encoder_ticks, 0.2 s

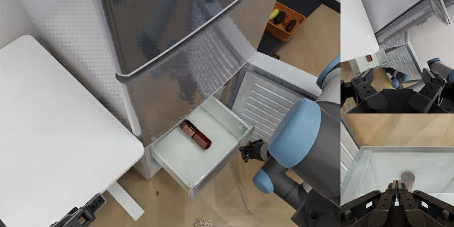R joints -267 29 98 -220 -58 94, 277 -477 -434, 54 -1 -84, 1 100 0, 2. L joints -195 -65 151 -214 -140 -18, 356 98 219, 18 -84 -51, -36 -54 76, 85. Camera 187 59 757, 33 -33 -89, -71 -71 0
-995,2380,3166,-451,1394,3116,2,-171,1304,3767,-381,456,1847,85

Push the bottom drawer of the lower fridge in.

-1021,2416,3119,-425,1411,3093,2,-171,1304,3767,-381,456,1847,85
